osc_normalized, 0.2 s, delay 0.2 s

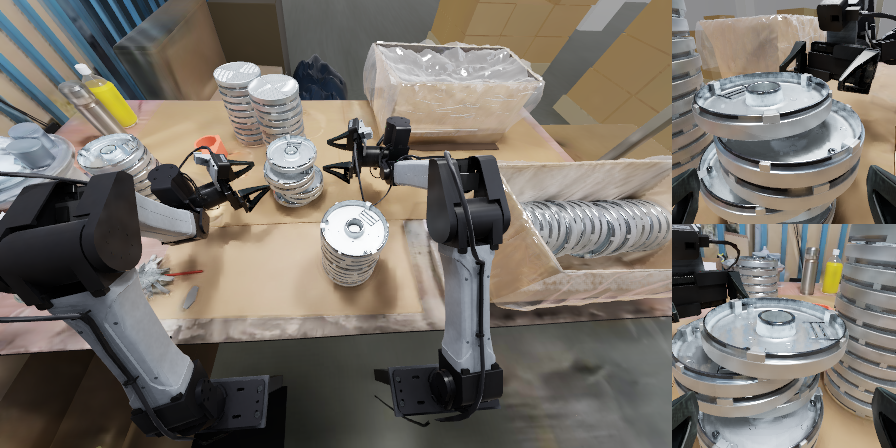R 544 -21 137, 15 99 -5, 99 -14 8, 98. L 477 174 127, 53 -85 -1, -85 -53 -2, 97. Camera 52 2 548, 54 -5 -84, -6 -100 3

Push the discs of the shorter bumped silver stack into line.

[-0.004, 0.068, -0.009, 0.004, 0.015, -0.014, -1.00, -0.007, -0.006, -0.016, -0.006, 0.006, 0.001, -1.00]
